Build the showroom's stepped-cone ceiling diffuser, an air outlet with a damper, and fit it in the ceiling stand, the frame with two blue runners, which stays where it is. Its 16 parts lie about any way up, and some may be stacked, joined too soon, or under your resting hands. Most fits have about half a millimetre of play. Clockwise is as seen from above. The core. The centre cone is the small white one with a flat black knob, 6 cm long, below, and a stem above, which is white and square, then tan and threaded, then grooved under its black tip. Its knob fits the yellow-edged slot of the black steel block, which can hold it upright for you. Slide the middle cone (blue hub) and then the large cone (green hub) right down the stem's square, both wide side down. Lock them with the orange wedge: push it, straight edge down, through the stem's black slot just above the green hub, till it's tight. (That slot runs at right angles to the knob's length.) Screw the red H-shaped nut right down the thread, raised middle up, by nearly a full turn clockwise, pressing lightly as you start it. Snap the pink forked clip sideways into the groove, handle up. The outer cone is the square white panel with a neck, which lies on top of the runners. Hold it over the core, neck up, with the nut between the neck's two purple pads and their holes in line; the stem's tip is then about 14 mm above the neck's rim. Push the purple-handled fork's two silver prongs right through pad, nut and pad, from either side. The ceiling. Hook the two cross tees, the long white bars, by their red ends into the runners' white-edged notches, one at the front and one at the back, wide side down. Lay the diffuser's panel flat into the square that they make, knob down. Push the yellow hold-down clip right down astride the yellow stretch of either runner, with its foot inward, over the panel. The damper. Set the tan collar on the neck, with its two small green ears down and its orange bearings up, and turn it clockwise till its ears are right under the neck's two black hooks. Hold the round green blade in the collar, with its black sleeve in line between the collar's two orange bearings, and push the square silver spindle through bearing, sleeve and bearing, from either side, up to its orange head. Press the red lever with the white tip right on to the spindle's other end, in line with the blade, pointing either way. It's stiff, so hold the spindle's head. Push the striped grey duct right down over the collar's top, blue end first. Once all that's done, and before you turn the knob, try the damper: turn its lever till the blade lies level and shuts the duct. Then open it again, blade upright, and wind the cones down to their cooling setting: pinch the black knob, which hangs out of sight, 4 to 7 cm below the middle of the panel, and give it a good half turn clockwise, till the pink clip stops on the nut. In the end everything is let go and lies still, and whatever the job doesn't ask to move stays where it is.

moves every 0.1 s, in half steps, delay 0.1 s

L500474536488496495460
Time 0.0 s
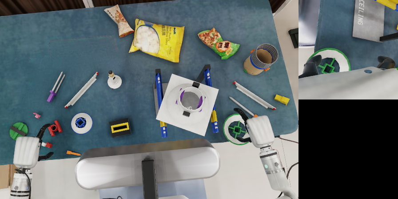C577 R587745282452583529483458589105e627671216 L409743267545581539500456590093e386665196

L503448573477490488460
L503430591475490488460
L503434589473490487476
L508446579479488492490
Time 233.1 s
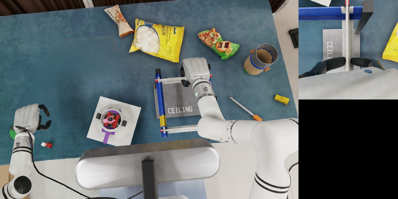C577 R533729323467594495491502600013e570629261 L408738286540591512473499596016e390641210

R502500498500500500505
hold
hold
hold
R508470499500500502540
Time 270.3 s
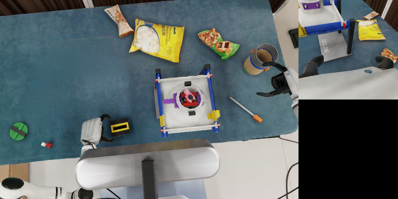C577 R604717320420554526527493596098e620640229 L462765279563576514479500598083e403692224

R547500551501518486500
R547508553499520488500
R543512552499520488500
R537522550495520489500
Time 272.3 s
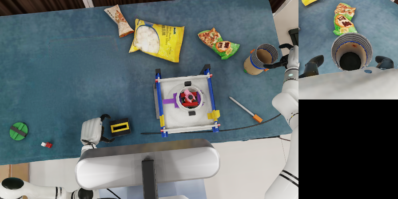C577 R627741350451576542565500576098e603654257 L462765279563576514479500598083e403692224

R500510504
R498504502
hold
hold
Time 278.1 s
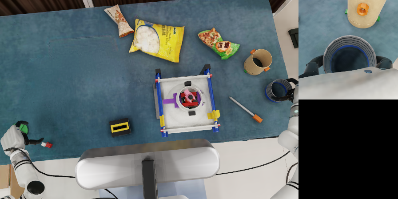C577 R644768322453578541566500575091e617674241 L386754275537584540426501567084e387662207

R500508498 L432528495498484502500
R500504498 L462518496498490500500
L462522494498490502500
L450532497498488502500
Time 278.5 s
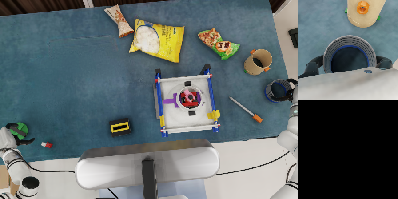C577 R643769322453578541566500575091e616675241 L375758274532585542420501560084e387664207

L440538496498486502500
L466526497498492500500
L466526497498492500500
L450534497500488500500
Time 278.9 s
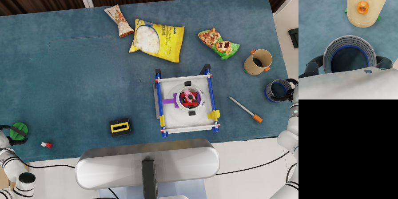C577 R643769322453578542566500575091e616675241 L365764273527586543415500553084e387668208

L440540494498484502500
L468528495498490500500
R500500500500500500514 L496512500
R500500500500500500507 L504504502
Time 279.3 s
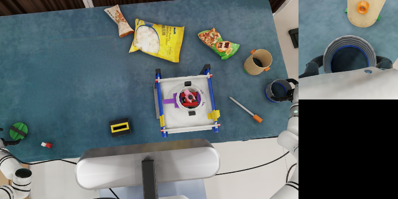C577 R644769322453578542566500575091e616675241 L357769272523587544412500547084e388672209

hold
hold
L504502502
hold
R500500500500500500512
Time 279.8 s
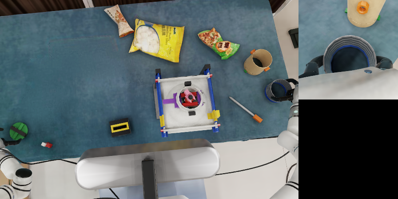C577 R644769322453578542566500575092e616675241 L358769273524587544412500547084e388672209

R500500500500500500512
R500500500500500500508
hold
hold
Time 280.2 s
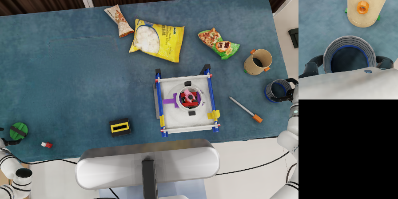C577 R644769322453578542566500575098e617674241 L358769273524586544412500547084e388672209

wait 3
R513478487
R526456476
R522444502
R501444532
R488458537502502500500
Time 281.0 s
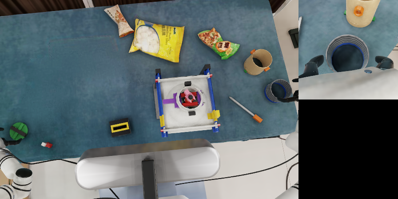C577 R647759322453578541566500575098e618667241 L358769273524586544412500547084e388672209

R482468542
R473474552500502500500
R468468561502502498500
R464478561
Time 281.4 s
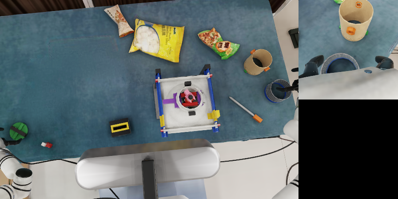C577 R642753332455578543567498574098e614663246 L358769273524586544412500547085e388672209

R458490558
R453498552500500504500
R469500533
R475504526
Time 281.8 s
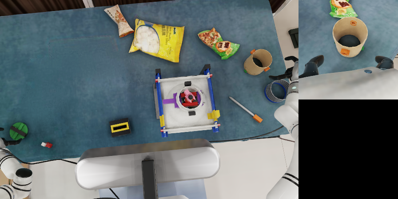C577 R635751342454577544567499574098e608663253 L358769273524586544412500547085e388672209

R476508524
R471508525500500504500
R478506520
R485504515
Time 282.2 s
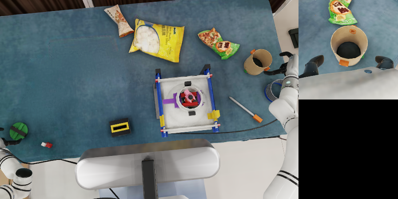C577 R630752347453577544568499573098e605665256 L358769273524586544412500547085e388672209

R485504513
R487504513
R487504511
R487504511
